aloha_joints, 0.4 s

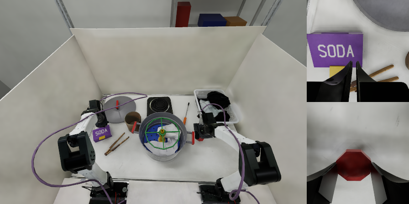R joints 8 91 51 -25 1 2, 322 -262 49, 42 5 -91, 10 -100 -1, 56. L joints 15 98 72 -36 -4 -8, 367 415 105, 41 19 -89, 42 -91 0, 5. Camera -75 35 873, 65 4 -76, 3 -100 -2
[0.259, 1.714, 1.250, -0.636, -0.076, -0.147, 0.06, 0.135, 1.591, 0.895, -0.431, 0.014, 0.035, 0.65]

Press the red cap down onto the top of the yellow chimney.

[0.259, 1.714, 1.250, -0.636, -0.076, -0.147, 0.06, 0.133, 1.561, 0.922, -0.458, 0.009, 0.035, 0.46]
